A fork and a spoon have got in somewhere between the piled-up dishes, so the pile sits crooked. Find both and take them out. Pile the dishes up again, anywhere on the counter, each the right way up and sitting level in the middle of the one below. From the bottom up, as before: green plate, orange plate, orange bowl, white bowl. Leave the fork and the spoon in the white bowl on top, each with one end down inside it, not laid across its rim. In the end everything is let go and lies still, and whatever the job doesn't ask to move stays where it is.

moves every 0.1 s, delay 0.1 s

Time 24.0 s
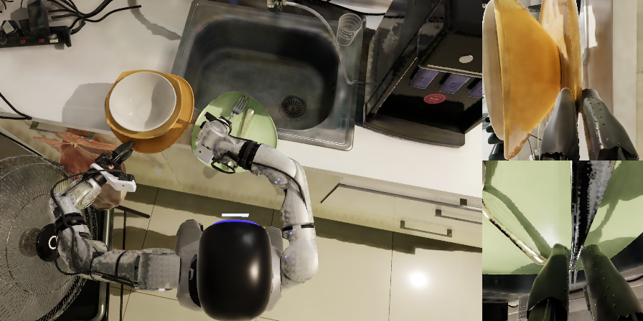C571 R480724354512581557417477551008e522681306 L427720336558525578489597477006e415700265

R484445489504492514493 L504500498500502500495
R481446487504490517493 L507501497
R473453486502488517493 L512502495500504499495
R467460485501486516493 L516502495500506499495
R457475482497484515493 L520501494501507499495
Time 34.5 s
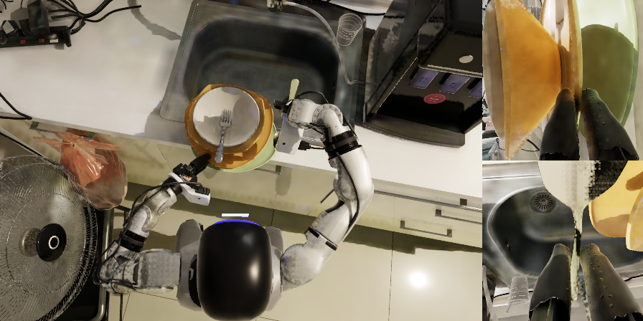C571 R521703349494589545404483521006e554669296 L478722328567526569487596476006e427718256

R500498500 L510501495502502502495
L508500495502502502495
L508499496502502502495
L507499496502502501495
L507500496
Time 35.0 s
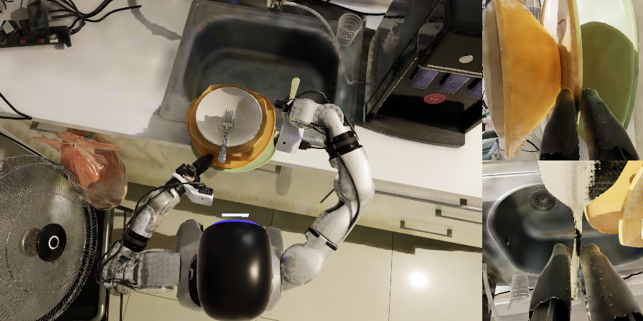C571 R521702349494589546404482521006e554669296 L480722328567527569486596476006e428719256

L506500496
L504500497
L502500498
hold
hold
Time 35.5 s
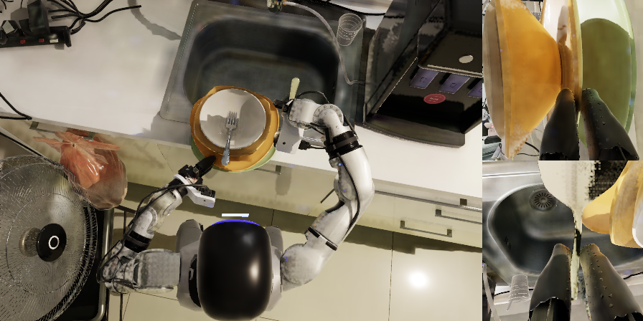C571 R521702349494589546404483521006e554669296 L481723327568527568484596478006e429719256

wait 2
L500502500
L499504500499500501495
L499509499
L499513499
L499515499
L500514500
